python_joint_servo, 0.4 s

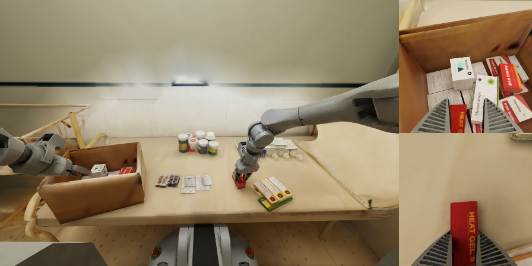R joints 15 -40 -127 -85 140 -35 -35, 334 -195 31, 26 4 -96, 14 -99 0, 35. L joints 142 79 -62 -105 -96 59 13, 231 520 169, 58 2 -81, 3 -100 0, 52. Base. Camera -243 23 604, 89 0 -45, 0 -100 0
right.servo_j([0.261, -0.695, -2.210, -1.488, 2.449, -0.615, -0.608])
right.gripper.move(0.035)
left.servo_j([2.483, 1.376, -1.083, -1.830, -1.670, 1.021, 0.224])
left.gripper.move(0.052)
base.move(0.000, 0.000, 0.000)

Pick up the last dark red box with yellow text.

right.servo_j([0.283, -0.702, -2.212, -1.505, 2.462, -0.627, -0.623])
right.gripper.move(0.032)
left.servo_j([2.480, 1.360, -1.125, -1.840, -1.641, 1.063, 0.186])
left.gripper.move(0.054)
